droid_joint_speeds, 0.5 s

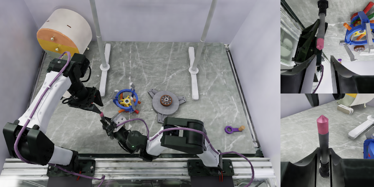R joints 79 123 47 82 32 -4, 183 167 111, 68 73 9, 73 -69 1, 16. L joints -14 80 79 -89 12 -90, 198 184 203, -6 -21 -98, 97 -25 -1, 29. Camera -175 42 954, 51 -4 -86, -1 -100 4

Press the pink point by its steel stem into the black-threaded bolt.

[-0.20, -0.78, -0.33, -0.93, -0.46, -0.08, 1.00, -0.01, 0.00, 0.00, 0.00, -0.01, -0.02, 0.67]
